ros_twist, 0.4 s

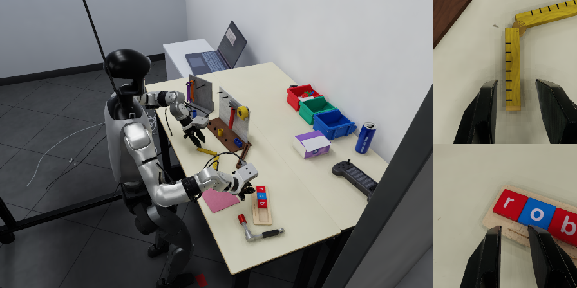R 341 -278 50, 78 13 -61, 6 -99 -14, 22. L 269 31 43, 39 -43 -81, -73 -68 1, 32. Camera -80 -961 913, 30 71 -64, 92 -39 0

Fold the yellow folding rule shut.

right_twist: {linear: {x: -0.026, y: 0.146, z: 0.007}, angular: {x: -0.12, y: -0.08, z: 1.13}}
right_gripper: {position: 0.007}
left_twist: {linear: {x: 0.000, y: 0.000, z: 0.000}, angular: {x: 0.00, y: 0.00, z: 0.00}}
left_gripper: {position: 0.032}
